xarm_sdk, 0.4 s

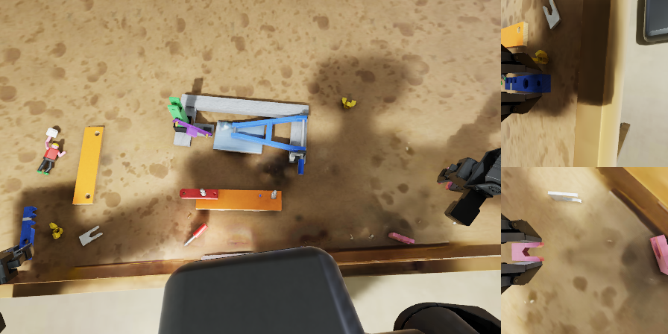R 290 -554 79, 14 -11 -99, 69 73 2, 28. L 240 571 67, 44 5 -90, -4 100 3, 26. Camera 146 -2 848, 30 -4 -95, -11 -99 0
right.set_servo_cartesian([289.6, -554.1, 79.2, 179.0, 9.9, 136.5])
right.set_gripper_position(220)
left.set_servo_cartesian([239.9, 570.9, 67.2, 177.8, 26.0, -178.6])
left.set_gripper_position(206)

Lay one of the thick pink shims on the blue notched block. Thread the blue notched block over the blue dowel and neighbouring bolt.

right.set_servo_cartesian([296.8, -431.1, 118.8, 176.3, 7.5, 142.0])
right.set_gripper_position(103)
left.set_servo_cartesian([240.8, 524.1, 85.6, 177.1, 24.0, -186.3])
left.set_gripper_position(86)
